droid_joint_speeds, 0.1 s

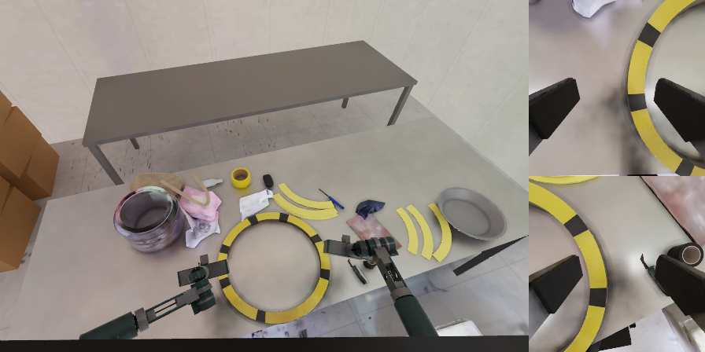R joints -94 91 87 -79 -9 54 18, 504 -293 110, 37 -8 -92, -20 -98 0, 76. L joints -86 -88 146 -77 26 68 -80, 433 201 113, 36 10 -93, 26 -97 0, 76. Torso joints 392. Base. Camera 109 -1 1034, 64 0 -77, -1 -100 0

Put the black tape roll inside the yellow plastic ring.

[-0.18, 0.00, 0.30, -0.56, -0.03, 0.32, 0.28, 0.05, 0.43, 0.31, -0.17, -0.90, 0.06, 0.29, 0.27, 0.05, 0.000, 0.000, 0.000, 0.00]
